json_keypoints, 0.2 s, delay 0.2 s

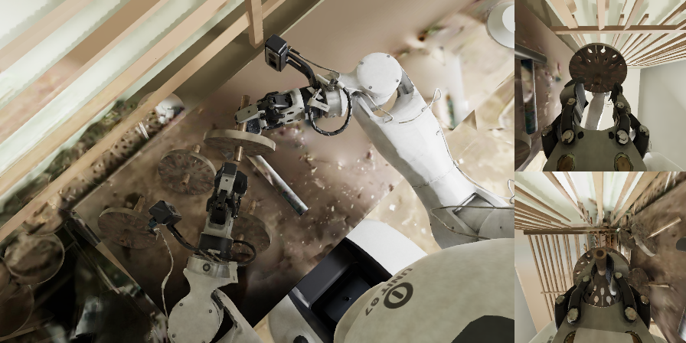R 457 -48 210, 50 87 -1, -1 -1 -100, 15. L 396 30 212, 59 -81 0, 0 0 100, 45. Camera 255 58 849, 17 -10 -98, -68 -73 -5
{"right": {"points": [397.9, -151.9, 211.8, 457.5, -47.5, 227.9, 457.1, -47.8, 192.5]}, "left": {"points": [325.8, 126.9, 212.4, 396.4, 29.7, 244.3, 396.3, 29.9, 179.6]}}

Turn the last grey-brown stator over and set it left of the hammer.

{"right": {"points": [398.5, -150.9, 215.9, 457.7, -46.5, 225.7, 457.7, -46.5, 205.7]}, "left": {"points": [326.1, 126.7, 211.7, 396.8, 29.4, 243.5, 396.4, 29.7, 178.2]}}
